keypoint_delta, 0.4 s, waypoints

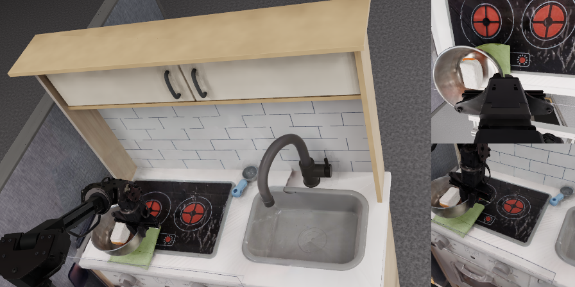R -436 815 579, -17 98 5, 95 18 -25, 6. Camera 957, -23 70 67, 95 31 0

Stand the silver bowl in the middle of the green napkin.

R500514497504500499492498501
